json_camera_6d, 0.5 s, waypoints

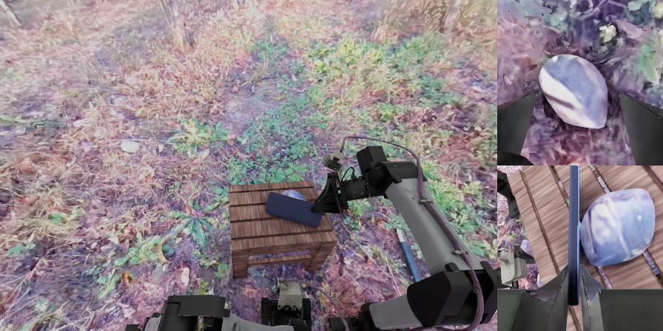R 194 122 629, -90 23 37, 28 -36 89, 9. L 105 461 659, 3 2 100, 100 1 -3, 87. Camera 823, -2 -69 -73
{"right": {"position": [0.194, 0.122, 0.629], "rotation": [-0.333, -0.907, -0.259, 0.275, -0.356, 0.893], "gripper": 0.009}, "left": {"position": [0.105, 0.461, 0.659], "rotation": [0.007, -1.000, 0.017, 1.000, 0.007, -0.026], "gripper": 0.087}}

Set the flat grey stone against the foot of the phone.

{"right": {"position": [0.197, 0.124, 0.633], "rotation": [-0.352, -0.892, -0.282, 0.284, -0.389, 0.876], "gripper": 0.000}, "left": {"position": [0.099, 0.465, 0.666], "rotation": [0.021, -1.000, 0.014, 1.000, 0.021, -0.015], "gripper": 0.087}}
